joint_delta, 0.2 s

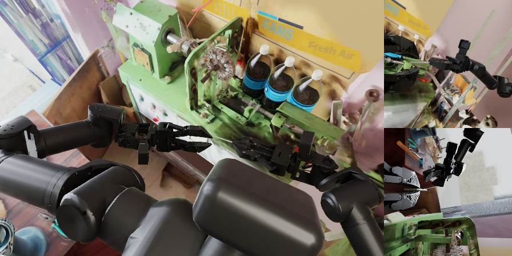R joints -28 -40 43 -115 -46 25 41, 357 84 347, -3 98 -19, 99 0 -17, 6. L joints 36 74 3 -110 -14 -47 8, 330 163 343, 44 -90 -6, -49 -19 -85, 23. Camera -17 32 1067, 43 24 -87, 49 -87 0

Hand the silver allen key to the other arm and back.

R509495518515615372533494 L493502494508501494501501
